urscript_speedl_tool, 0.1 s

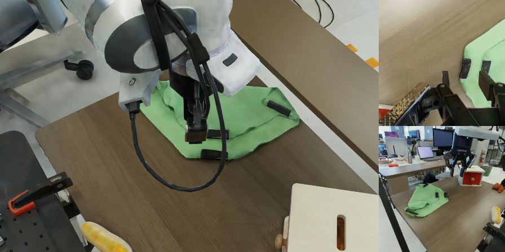R 8 671 530, 0 100 6, -6 -6 100, 44. Camera 809, 0 78 62, 100 0 0

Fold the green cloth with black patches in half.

speedl(in_tool([-0.020, 0.055, 0.131, 0.08, 0.03, 0.31]), a=5)
rq_move(126)
